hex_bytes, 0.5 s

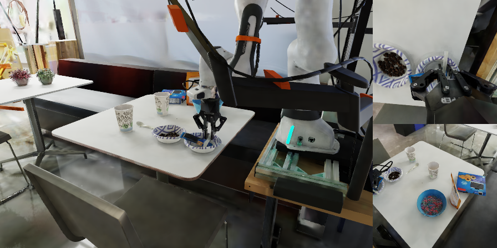R 92 425 906, 0 100 0, 93 0 -36, 22. Camera 464, 0 38 93, 100 0 0

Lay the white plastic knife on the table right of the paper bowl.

80080680580C7FE800FF1
